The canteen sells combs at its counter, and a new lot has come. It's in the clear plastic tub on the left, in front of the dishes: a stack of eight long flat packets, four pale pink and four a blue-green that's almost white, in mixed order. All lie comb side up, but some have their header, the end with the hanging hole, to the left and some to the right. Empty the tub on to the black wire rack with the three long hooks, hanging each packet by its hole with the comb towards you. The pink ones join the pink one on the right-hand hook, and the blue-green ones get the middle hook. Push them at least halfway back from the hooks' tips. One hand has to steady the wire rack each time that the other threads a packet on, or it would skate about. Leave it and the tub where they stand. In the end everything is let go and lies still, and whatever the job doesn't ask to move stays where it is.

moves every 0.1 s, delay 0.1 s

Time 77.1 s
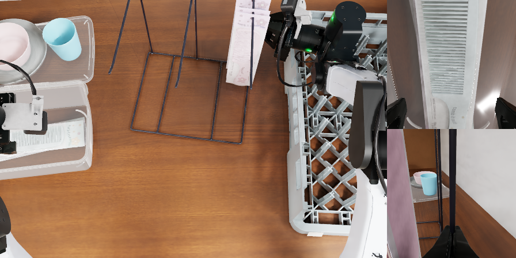C569 R525678379404502527527498596004 L405704324501600504515504401076

L497515497495501500500
L498514497495501500500
L498512498496501500500
L498511498496501500500
L498511498497501500500
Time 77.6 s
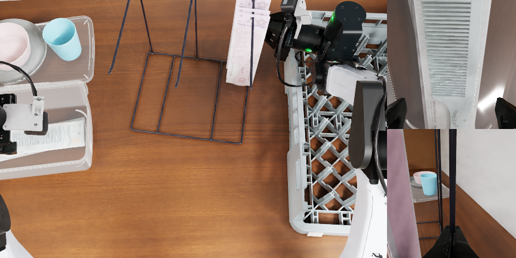C569 R525678379404502527527498596004 L404705324500600503515503401076

L498508499
L498504500
L499502500
hold
hold
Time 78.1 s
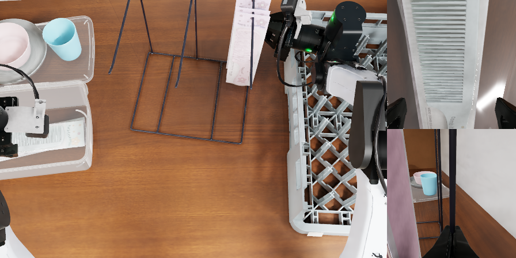C569 R525678379404502527527498596004 L404708323500600500513500401076

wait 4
L500504500
L500507500
L501508499
L501509498
L501509499
